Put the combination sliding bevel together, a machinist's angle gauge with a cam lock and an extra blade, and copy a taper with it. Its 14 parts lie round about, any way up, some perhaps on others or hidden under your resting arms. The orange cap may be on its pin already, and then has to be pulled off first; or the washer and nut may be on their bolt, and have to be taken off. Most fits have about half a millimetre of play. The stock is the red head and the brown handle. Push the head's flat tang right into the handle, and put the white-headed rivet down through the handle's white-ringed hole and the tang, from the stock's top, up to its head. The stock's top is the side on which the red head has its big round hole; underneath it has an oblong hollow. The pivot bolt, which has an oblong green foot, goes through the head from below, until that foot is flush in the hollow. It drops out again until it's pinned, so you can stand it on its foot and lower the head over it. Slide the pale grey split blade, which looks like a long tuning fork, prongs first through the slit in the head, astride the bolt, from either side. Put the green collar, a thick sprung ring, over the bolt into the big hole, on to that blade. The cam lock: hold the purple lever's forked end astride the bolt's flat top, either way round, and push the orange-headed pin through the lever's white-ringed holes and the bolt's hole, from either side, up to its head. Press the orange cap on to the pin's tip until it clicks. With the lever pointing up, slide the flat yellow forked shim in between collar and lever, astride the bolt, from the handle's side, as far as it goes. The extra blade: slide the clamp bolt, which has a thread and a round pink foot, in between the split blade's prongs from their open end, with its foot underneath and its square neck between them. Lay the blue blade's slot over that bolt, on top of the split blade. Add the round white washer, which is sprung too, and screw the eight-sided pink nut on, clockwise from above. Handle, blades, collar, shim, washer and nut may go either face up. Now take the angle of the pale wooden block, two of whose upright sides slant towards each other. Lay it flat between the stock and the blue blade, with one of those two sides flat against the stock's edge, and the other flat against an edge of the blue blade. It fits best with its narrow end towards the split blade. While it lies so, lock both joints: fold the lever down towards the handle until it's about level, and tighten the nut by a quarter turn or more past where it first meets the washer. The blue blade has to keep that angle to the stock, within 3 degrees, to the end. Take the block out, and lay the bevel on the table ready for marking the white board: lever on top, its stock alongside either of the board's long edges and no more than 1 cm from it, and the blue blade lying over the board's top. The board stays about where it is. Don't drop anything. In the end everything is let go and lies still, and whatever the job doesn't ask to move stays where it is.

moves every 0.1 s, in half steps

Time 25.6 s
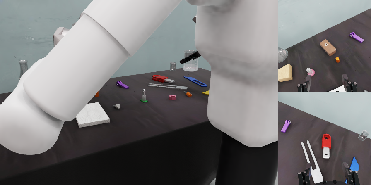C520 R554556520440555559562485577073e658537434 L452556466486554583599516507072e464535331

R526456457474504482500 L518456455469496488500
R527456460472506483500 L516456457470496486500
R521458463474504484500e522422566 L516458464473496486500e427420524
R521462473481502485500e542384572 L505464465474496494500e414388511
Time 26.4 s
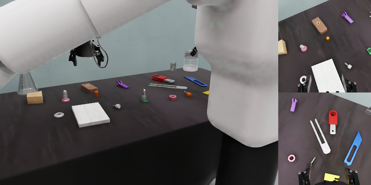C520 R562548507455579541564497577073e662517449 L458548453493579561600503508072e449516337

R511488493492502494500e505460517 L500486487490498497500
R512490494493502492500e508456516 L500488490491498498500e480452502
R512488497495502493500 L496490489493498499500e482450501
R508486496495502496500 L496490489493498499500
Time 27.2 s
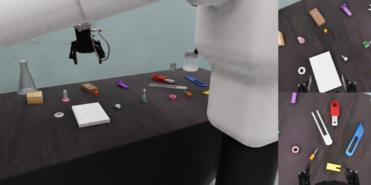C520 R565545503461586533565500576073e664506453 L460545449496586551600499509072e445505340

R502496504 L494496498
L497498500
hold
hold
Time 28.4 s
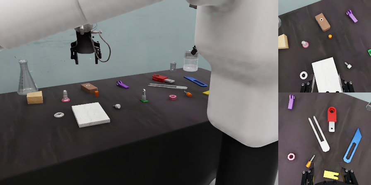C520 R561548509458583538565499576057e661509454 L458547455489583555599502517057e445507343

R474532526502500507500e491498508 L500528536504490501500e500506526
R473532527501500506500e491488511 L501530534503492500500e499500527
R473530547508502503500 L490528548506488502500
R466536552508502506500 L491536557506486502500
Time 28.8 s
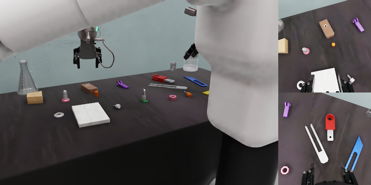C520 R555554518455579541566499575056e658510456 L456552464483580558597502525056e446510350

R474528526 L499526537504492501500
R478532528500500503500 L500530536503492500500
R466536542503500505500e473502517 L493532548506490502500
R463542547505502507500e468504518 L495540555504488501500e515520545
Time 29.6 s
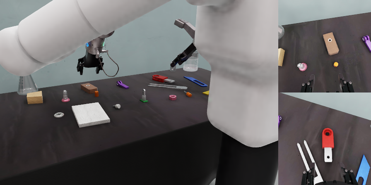C520 R544567534449572546567499575056e647515461 L453563483473574561592502539056e452518365

R474528530 L499526537503492500500
R472526532503500505500 L496524537504492501500
R465530544507500508500 L491528549506488502500
R465544547505502507500 L494538556506488502500
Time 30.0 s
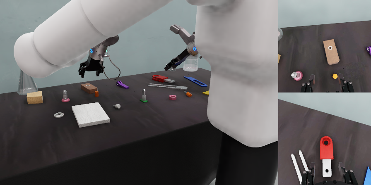C520 R539572541446569549567499574056e641518462 L451568491468572562590502545056e456521372

R475530531 L497526539504492501500
R477530523502500504500 L494528539504490501500
R474530526503500505500 L490528548508486503500
R481538521503500502500 L497532546506486502500
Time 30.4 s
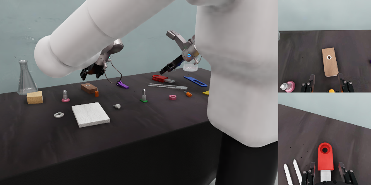C520 R534578548444565551567500574056e633520464 L450573500461568563586501552056e462523380

R483530515 L497526536504490501500
R491518508 L494522526503494500500
R494506501 L493522518502494501500
L494520513
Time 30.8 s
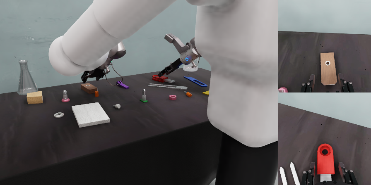C520 R532582550444565551567499574056e630522464 L449578506457566562582500557056e468525387

L498518512
L495512509502496501500
L495512509
L500514510
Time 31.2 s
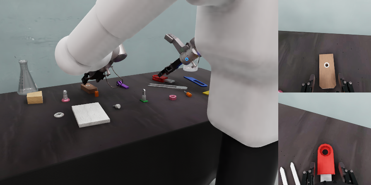C520 R532582550444565551567499574056e630522464 L448581509456565562581500558056e470525389

L497514508500498500500
L498508506
L500504503
hold
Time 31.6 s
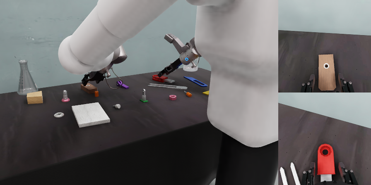C520 R532582550444565551567499574056e629522464 L448582509455565562581500559056e471525390

hold
hold
R495510503 L496514505
R492518507499502502500 L494522508
R492520507 L493524505
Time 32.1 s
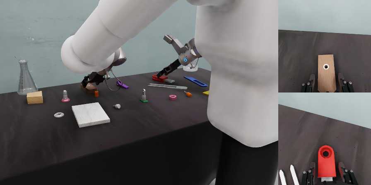C520 R530584551443564552568500574056e628522464 L447585511455565562581500559056e473525391

R498516503 L496516505
R499516502 L496512505
R498516503 L496512505
R498518503 L496514505
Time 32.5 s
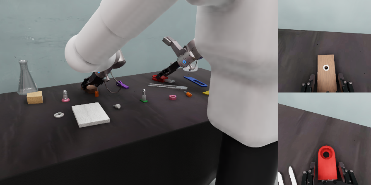C520 R529586551443564552568500574056e625523464 L446587512455565562581500559056e474525393

R498518503 L496514505
R499516504 L496514505
R500512503 L496508502
R502506501 L498504499
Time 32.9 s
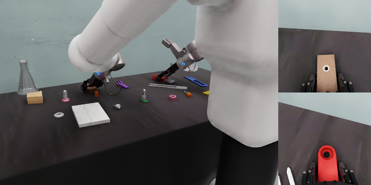C520 R529588552444565552568500574056e624524464 L446590512455565562581500559056e476525394

hold
hold
hold
R503502500500500500460 L500500500500498500460
R500502500500500500460 L500500500500498500460
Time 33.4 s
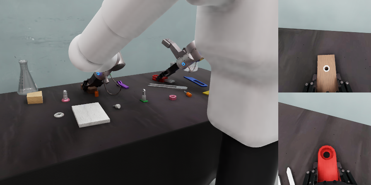C520 R528588552444564552568500574043e624524464 L446590512455565562581500559043e476525394

R500502500500500500460 L502500501500500500460
R503502500500500500460 L500500500500500500460
R501502498500500500460 L500500500500500500460
R500502500500500500460 L500500500500500500460
R500472500 L500470500
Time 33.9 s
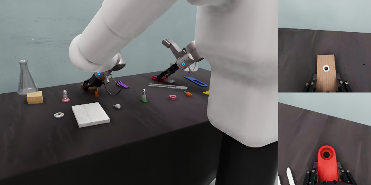C520 R529588552444565551568500574042e624523464 L446589512455565561581500559042e475525394

R501440498 L500440500
R498448503 L499450504
R494468508 L499480504
R499492502
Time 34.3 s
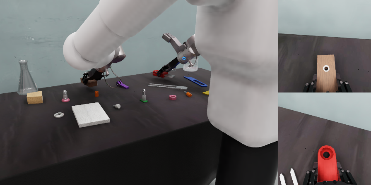C520 R529582552444565552568500574042e626522464 L446582513455564562581500559042e472524391

R498496499
R497496500
R497496500
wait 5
R479482478488504518490 L529488467513502480490
R458464456474510536490 L558474434524502460490
R445454441469512542490 L569466417529502454490
R440452431468512541490 L575462419532504454490
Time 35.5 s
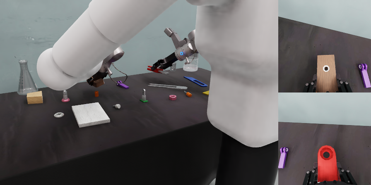C520 R521575545434559546570525567042e628524463 L455578502470564571578474557042e464529376

R433450426469510539490 L579460420532506454490
R429448423470508540490 L576460420529504454490
R427446421472508539490 L577456426528504456490e496518389
R429448423471510536490 L576454430528504456490e505512394
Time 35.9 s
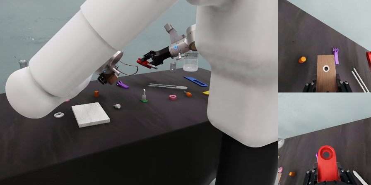C520 R506562529421546540561561550042e626532457 L474568486496551586562433542042e460533350

R426446423472510539490e470550464 L574454433527504453490
R427446421470510540490e465552457 L570456438527502453490
R430450421468510541490 L565456447529502454490
R431450422466510542490 L563458453528504456490
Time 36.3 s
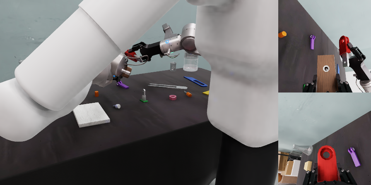C520 R492550514413530539543585530042e620541450 L488557475512529595534409523042e462533333

R437454432466510542490 L554462461526504454490
R445460438466510542490 L551462469526502454490
R469478462480506525490 L541466481526502454490
R488496483494500508490 L537466491527504453490
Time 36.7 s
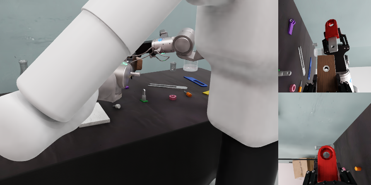C520 R483543504410517539523597512042e614548442 L499548469521503598502400502042e467535325

L523472503527502453490
L516474512527502453490
L507488511514500473490e541534510
L501502506503498492490e522516502
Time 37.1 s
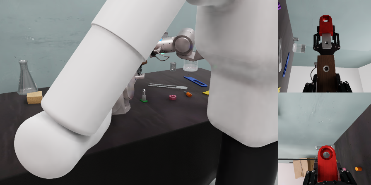C520 R483543504410516539523597512042e614548442 L502544471521484596477403488042e474542326

hold
hold
hold
hold
R503504492
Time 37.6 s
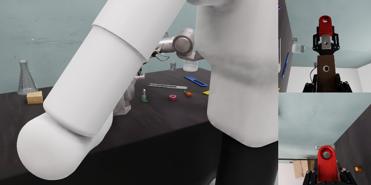C520 R483543504410516539523597512042e614548442 L502544471520483597477404488042e475542326

R506506487500500497490
R507504485
R505500484
R505500484
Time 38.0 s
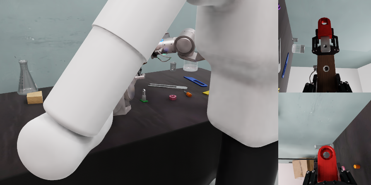C520 R484544502410517540524596511042e615549441 L501544471520483597477404488042e475542326

R507500482
R504500488
R501500493
hold
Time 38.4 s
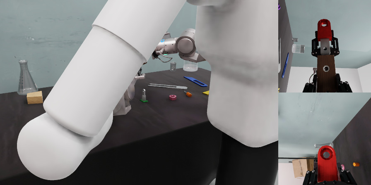C520 R485544500410518539524596511042e616549440 L502544471520483597477404488042e475542326

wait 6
R502500497
R504500495502498501490
R506500489
R508502483
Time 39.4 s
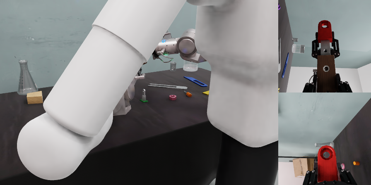C520 R486544499409517539523596512042e618550439 L502544471520483597477404488042e475542326

R508500481
R509502482
R509500482
R509502482
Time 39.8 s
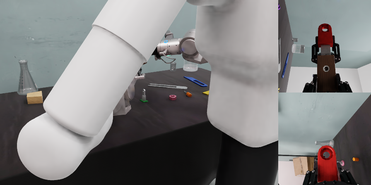C520 R487544496409517539523596512042e620550438 L501544471520483597477404488042e475542326

R508502483
R508502483
R509500482
R509500482
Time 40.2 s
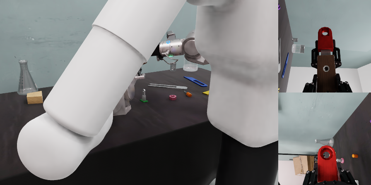C520 R489544492409517539523596512042e622551436 L501544471520483597477404488042e475542326

R508502483
R508502486
R506502489
R506500489
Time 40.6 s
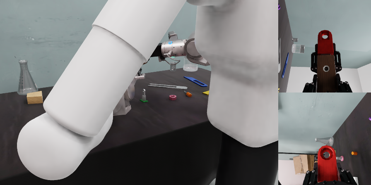C520 R491544489409517539523596512042e624552435 L501544471520483597477404488042e475542326

R507500488
R507500488
R503500492
R499500494
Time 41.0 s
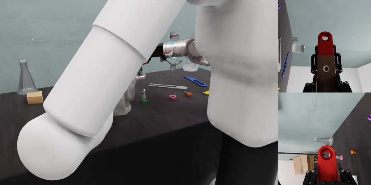C520 R492544488410517539523596512042e625552434 L502544471520483596477404488042e475542326

R498500496
R498500496
R498500496
R498500496
R498500496
hold
L497498500500500500514
L497498500500500500514
L497500500500500500511
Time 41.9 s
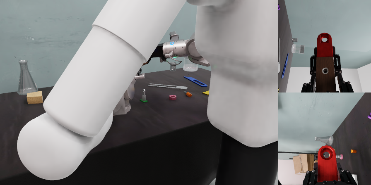C520 R492544487409517539523596512042e625552434 L501544471520483597477404488052e475542326

L504500498
L504500498
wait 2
L500504484
L497506472
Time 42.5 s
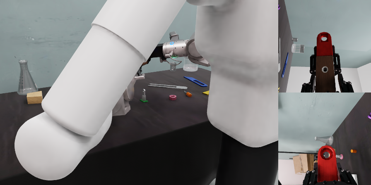C520 R492544487409517539523596512042e625552434 L501544469520483596477404487053e475541324

L494508469
L497504482
L498504486e511500483
L497502485e514500483
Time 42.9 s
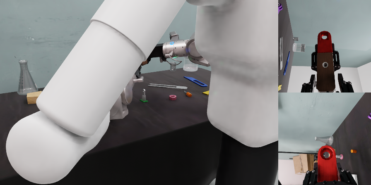C520 R492544487409517539523596512042e625552434 L500545465520483596477403488053e474540321

L495504483
L497504485
L497504485
L497504485
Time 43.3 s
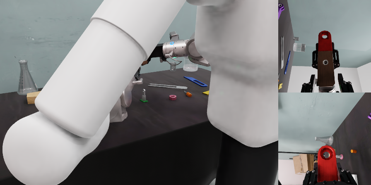C520 R492544487409517539523596512042e625552434 L500545463520483596477404488053e475539318

L499502489
L499502494e511504493
Le511506496
hold
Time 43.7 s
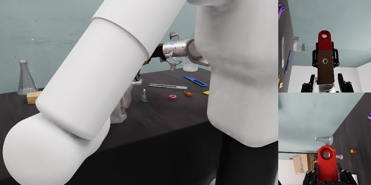C520 R492544487409517539523596512042e625552434 L500545461520483596477404488053e476539317

hold
hold
R508512496512500479490 L492508504505512522500
R516524490522498459490 L483514509510522542500
R518522481528496456490 L466520517513524548500
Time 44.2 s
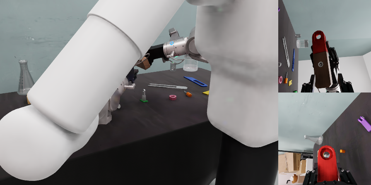C520 R494549486414531541542588521042e625550437 L499547462534483592494401484053e471537320

R522524479529496454490 L468522518513526548500
R526532474527496453490 L465524521513526548500
R527532476529494454490 L464524523514526547500
R527534476529494454490 L461524523514526547500
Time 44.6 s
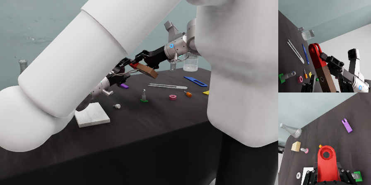C520 R501557482428550547568563538042e624547443 L494553465557490581523407473053e463534332

R527536476529496454490 L460524524514526547500
R526534474529496454490 L458524528514526547500
R522532472527496453490 L459524529514526547500
R519528477527496453490 L459524529514526547500
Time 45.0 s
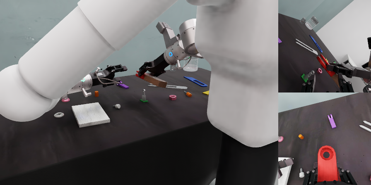C520 R507565477447562557583527548042e618546444 L487560468574506567546423457053e458530347

R516528480529494454490e438572382 L461522530514526547500
R513538487522496466490e456578365 L462522529514526547500
R519574477503504474490e479550401 L462522529514526547500
R511556483500502484490 L463522527514526547500
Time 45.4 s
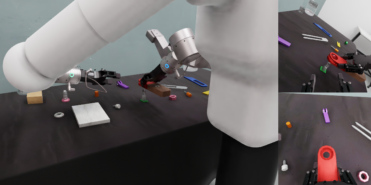C520 R510572475460564565585501552042e611555428 L480566472580528553559447439053e455524362

R502514494 L463522527514526547500
Re495510471 L466520527514528547500
Re493512464 L467518525514528547500
R501504496 L470516522514526547500
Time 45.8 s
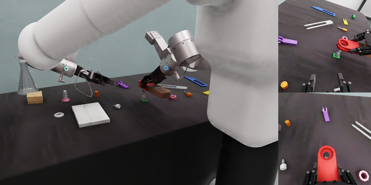C520 R510573475460565565585500552042e610557424 L473572476576551540558474423053e456517376

L473516522514526547500e499454546
L475516518512528546500e497454536
Re493510464 L474516513513528548500
Re493510464 L487506510508516529500
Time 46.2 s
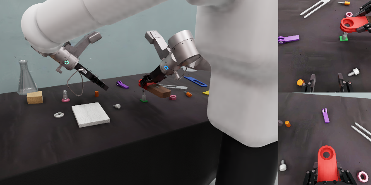C520 R510572476460564566585499552042e610557422 L469576479564569533548498412053e456510382

R502506494 L499496504502506507500
hold
hold
hold
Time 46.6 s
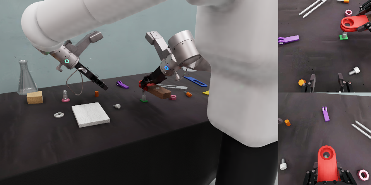C520 R510573475461564566585499552042e610558420 L469576479563571532546500411054e456509383

hold
hold
hold
hold
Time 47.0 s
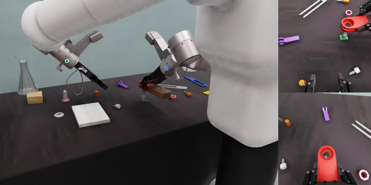C520 R510573475461565565585499552042e610558420 L469576480563571532546500411054e456509383

hold
R500504500
R500510500
R500512500500498500490
R503516500e505506481
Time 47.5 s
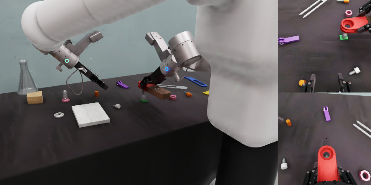C520 R510574475459564565585500553042e610558420 L469576480563571532546500411054e456509383

R503518500e503506474
R502522497
R501518498
R502516501
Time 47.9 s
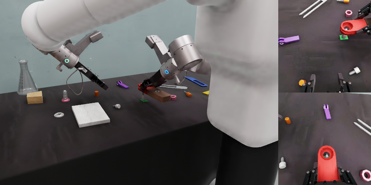C520 R510576475459564565585500553042e611559417 L469576480563571532546500411054e456509383

R503518500
R503518500e502504484
R501518498e501504483
R501520498
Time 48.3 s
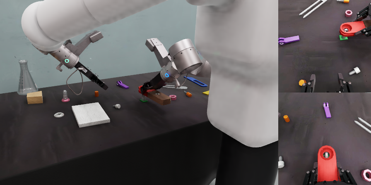C520 R510579475459564565585500553042e611559415 L469576480563571532546500411054e456509383

R501518498
R502516501
R501518498
R501516498
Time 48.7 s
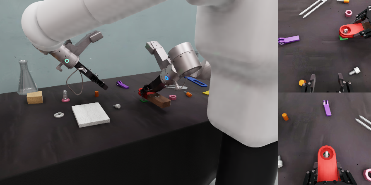C520 R510581475459564565585500553042e612559415 L469576480563571532546500411054e456509383

R501518498
R502518501
R503518500
R501516498e502502491
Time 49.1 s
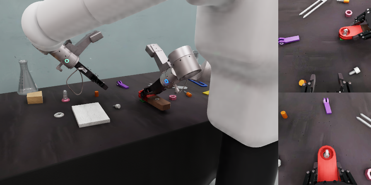C520 R510584475459564565585500553042e612559415 L469576480563571532546500411054e456509383

R501518498e502502491
R501518498
R502516501
R502518501
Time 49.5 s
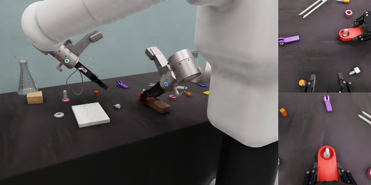C520 R510586475459564565585500553042e613559414 L469576480563571532546500411054e456509383

R503516500
R501512498
R501506498
R501504498
